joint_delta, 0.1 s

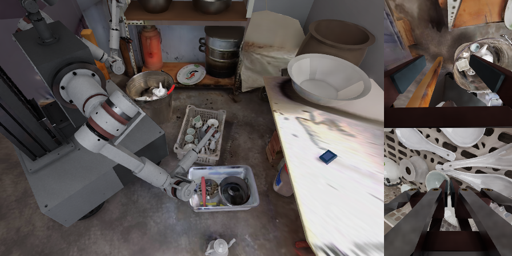R joints 116 -68 -114 -72 43 76 42, 469 -271 54, 18 29 -94, -47 -81 -34, 5. L joints -127 -108 87 -119 39 153 -14, 406 403 444, -3 2 -100, 66 -75 -4, 78. Camera -87 -827 1166, 42 48 -77, 75 -66 0

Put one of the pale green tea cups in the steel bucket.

R499500500501500501502495
